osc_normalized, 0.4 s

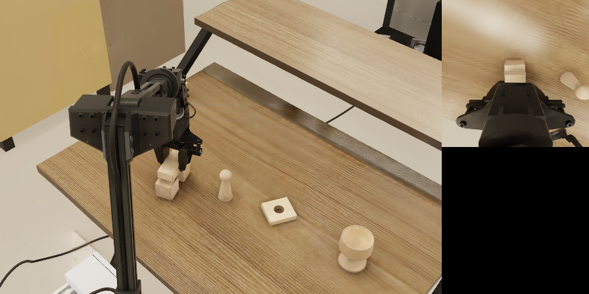R 267 209 53, -1 0 -100, 35 -93 0, 28. Camera -196 -328 722, 54 50 -67, 68 -73 0

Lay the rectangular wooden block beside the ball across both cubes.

[0.000, -0.001, -0.041, 0.000, 0.000, 0.000, 0.30]
